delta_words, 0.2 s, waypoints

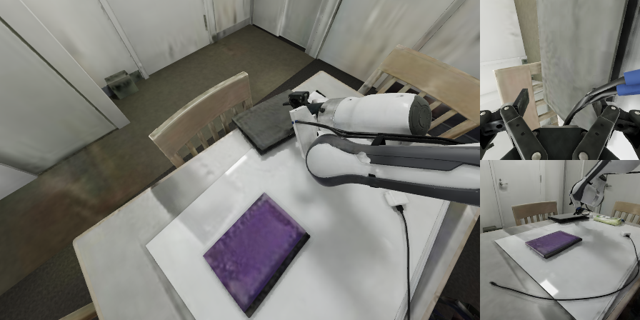R 168 445 395, -37 69 62, 38 72 -58, 88. Camera 544, 0 89 45, 100 0 0

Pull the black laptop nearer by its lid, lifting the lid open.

R right 16 down 11 near 25 tipaway 1 ccw 1 tipright 1 open 1
